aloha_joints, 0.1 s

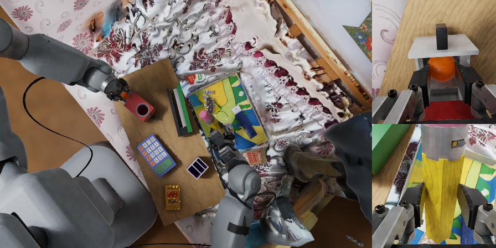R joints -11 45 -30 86 14 -18 -55, 547 -69 194, 23 60 -77, 97 -3 26, 36. L joints 119 47 -43 -115 112 -23 -14, 342 260 138, 3 -14 -99, 98 22 0, 27. Camera 438 -45 1390, 2 5 -100, 78 -63 -1
[2.068, 0.825, -0.747, -2.006, 1.963, -0.405, -0.246, 0.27, -0.187, 0.785, -0.532, 1.498, 0.236, -0.308, -0.952, 0.36]

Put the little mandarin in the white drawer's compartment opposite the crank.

[2.068, 0.827, -0.749, -2.008, 1.962, -0.409, -0.236, 0.40, -0.187, 0.785, -0.532, 1.498, 0.236, -0.308, -0.952, 0.00]
